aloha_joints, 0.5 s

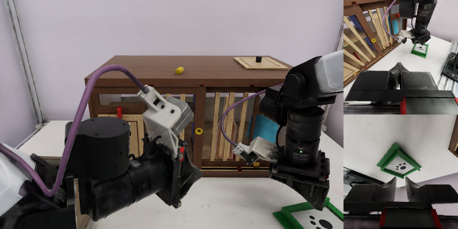R joints 18 90 59 -60 7 -44, 234 -279 76, 2 -12 -99, 88 -48 8, 28. L joints -67 78 23 50 -19 -1, 200 -29 165, 66 -75 -9, -75 -66 -1, 0. Camera -145 6 425, 92 2 -40, 2 -100 0
[-1.175, 1.362, 0.400, 0.872, -0.329, -0.025, 0.00, 0.316, 1.574, 1.028, -1.051, 0.122, -0.760, 0.32]

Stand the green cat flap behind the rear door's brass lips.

[-1.175, 1.362, 0.400, 0.872, -0.329, -0.025, 0.00, 0.389, 1.593, 1.055, -1.078, 0.152, -1.175, 0.32]
